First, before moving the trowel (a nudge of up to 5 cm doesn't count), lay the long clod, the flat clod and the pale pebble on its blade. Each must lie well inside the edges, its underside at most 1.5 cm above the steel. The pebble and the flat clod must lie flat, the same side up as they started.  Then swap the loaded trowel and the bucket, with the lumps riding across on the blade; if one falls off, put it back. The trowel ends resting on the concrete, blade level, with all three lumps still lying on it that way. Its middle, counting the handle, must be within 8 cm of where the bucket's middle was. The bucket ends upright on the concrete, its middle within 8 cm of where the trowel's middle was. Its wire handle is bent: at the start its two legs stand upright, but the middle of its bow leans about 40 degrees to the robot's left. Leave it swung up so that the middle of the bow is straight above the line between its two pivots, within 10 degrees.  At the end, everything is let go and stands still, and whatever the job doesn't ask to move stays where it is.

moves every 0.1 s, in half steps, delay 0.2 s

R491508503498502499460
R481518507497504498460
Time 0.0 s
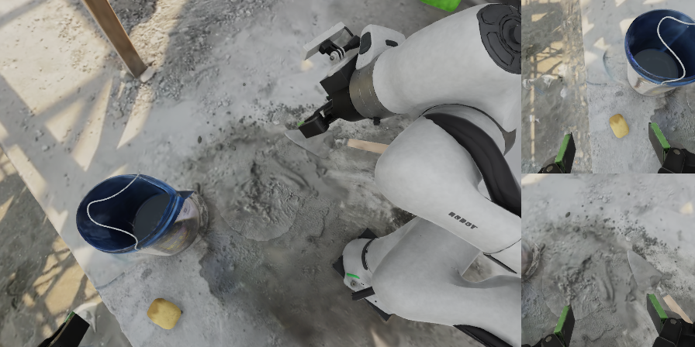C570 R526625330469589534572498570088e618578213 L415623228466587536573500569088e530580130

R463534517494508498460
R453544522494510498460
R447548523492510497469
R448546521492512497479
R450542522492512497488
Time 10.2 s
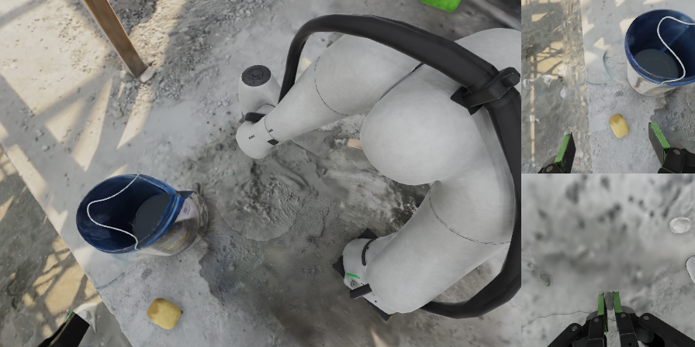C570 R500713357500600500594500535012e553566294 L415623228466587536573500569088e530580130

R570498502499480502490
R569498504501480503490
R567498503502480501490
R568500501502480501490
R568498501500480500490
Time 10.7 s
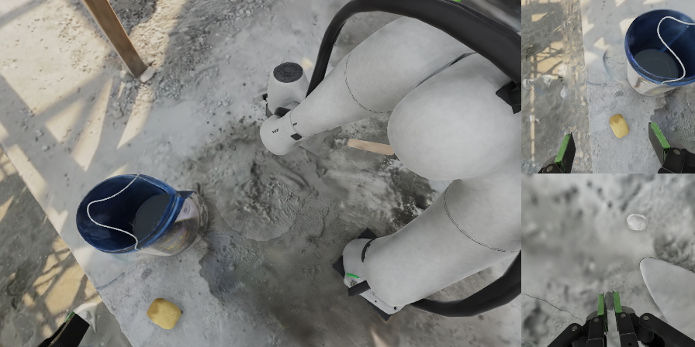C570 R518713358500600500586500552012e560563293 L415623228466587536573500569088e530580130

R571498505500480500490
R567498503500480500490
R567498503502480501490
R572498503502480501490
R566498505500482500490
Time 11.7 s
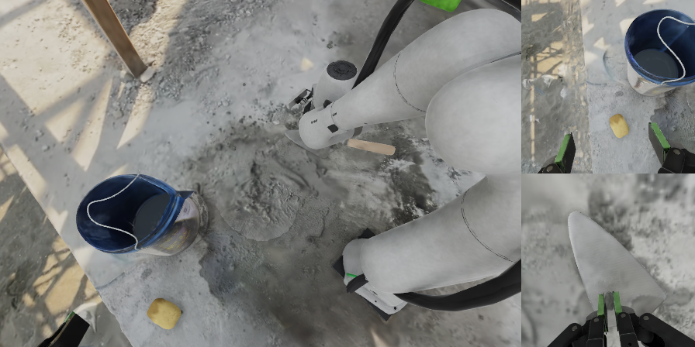C570 R548714360500600500565500576012e570560290 L415623228466587536573500569088e530580130

R513510499
R507514500
R506518502
R508516503
R505512503
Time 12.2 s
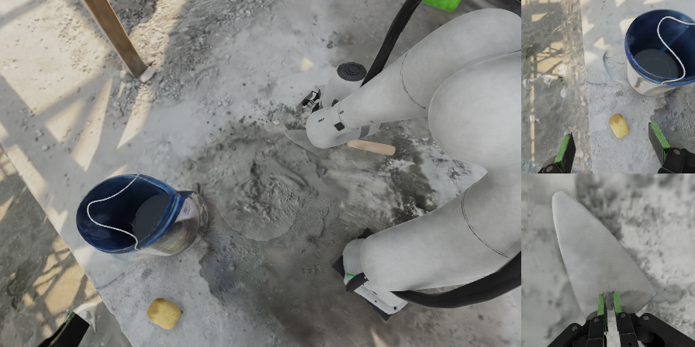C570 R552716360500600499562500578012e571561292 L415623228466587536573500569088e530580130

R502512501
R501514503
R501510503
R501504503
R499498502502500501515
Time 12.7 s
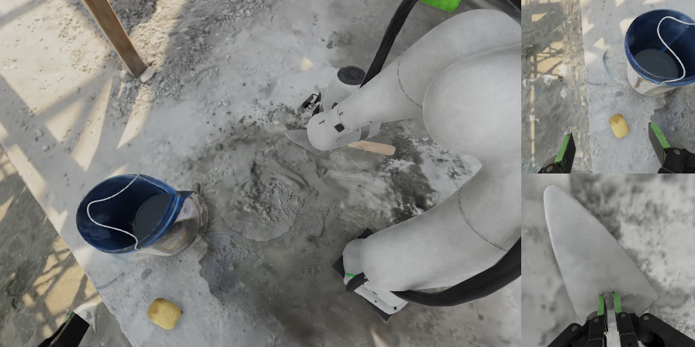C570 R553719360500600499562500578012e571562295 L415623228466587536573500569088e530580130

R498498499500498500515
R498500499500498500515
R498500499500500500506
hold
hold
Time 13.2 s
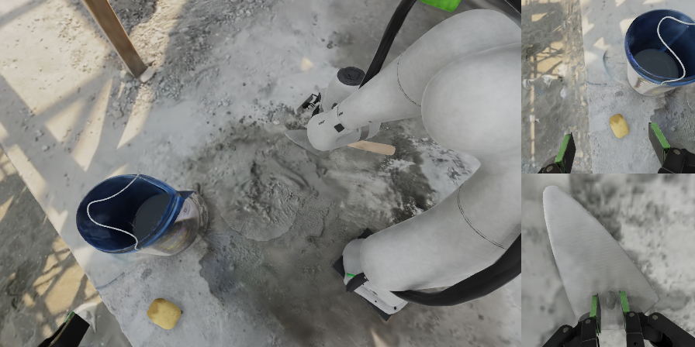C570 R553719360500600500562500579027e571562295 L415623228466587536573500569088e530580130

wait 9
R500486500
R500474500
R485456497500504500507
R470450495499506502507
R445468493497512501506
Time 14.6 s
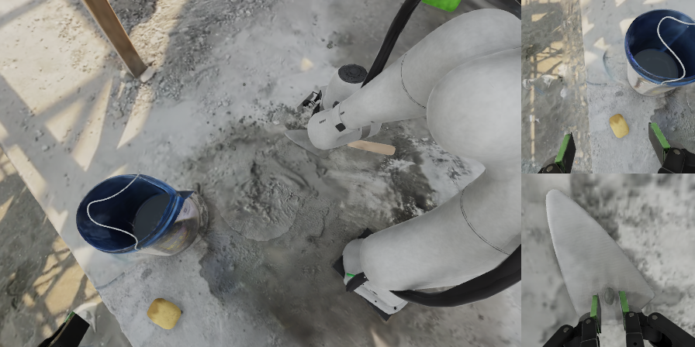C570 R552714360500600501563499578028e571561292 L415623228466587536573500569088e530580130

R435488494497516501500
R426504497498516499500
R430502498500516500500
R432498499500516500500
R431498496500516500500
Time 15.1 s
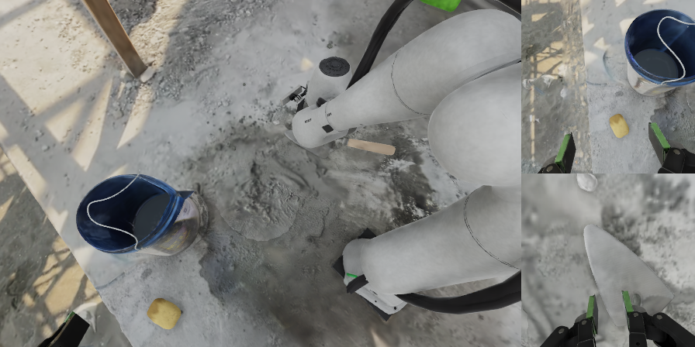C570 R536710359500600500572500569034e567559288 L415623228466587536573500569088e530580130

R430500498498516499500
R430502498498516499500
R432500499498516499500
R432500499498516499500
R430500498498516499500
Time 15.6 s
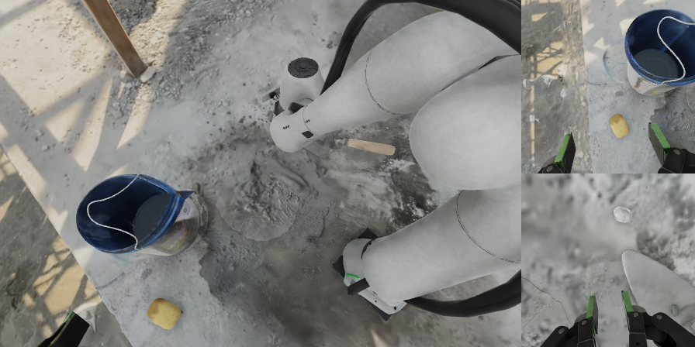C570 R518709358500600500582500557034e562561289 L415623228466587536573500569088e530580130

R430500498500516500500
R430500498500516500500
R430500498498516499500
R430500498498516499500
R431500500498516499500
